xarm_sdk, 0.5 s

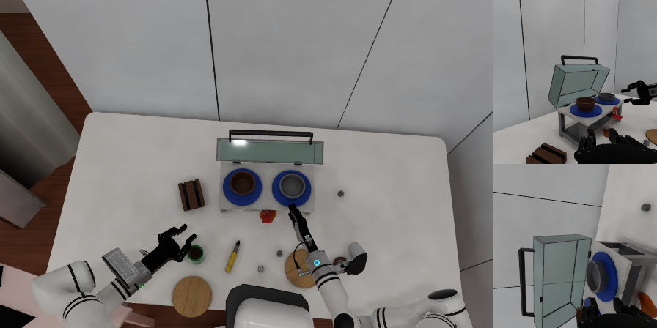R 377 -103 146, 90 31 -31, -28 -11 -95, 32. L 318 179 151, 69 -70 -18, -71 -71 0, 29. Camera 35 32 1284, 39 -1 -92, 0 -100 1
right.set_servo_cartesian([377.3, -103.2, 145.8, -107.8, -0.7, -70.6])
right.set_gripper_position(430)
left.set_servo_cartesian([318.1, 179.5, 150.7, -179.9, -79.4, -45.1])
left.set_gripper_position(386)

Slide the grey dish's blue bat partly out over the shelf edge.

right.set_servo_cartesian([372.0, -109.6, 107.9, -98.0, -0.3, -71.8])
right.set_gripper_position(436)
left.set_servo_cartesian([318.2, 179.4, 150.7, -179.6, -79.4, -45.4])
left.set_gripper_position(400)
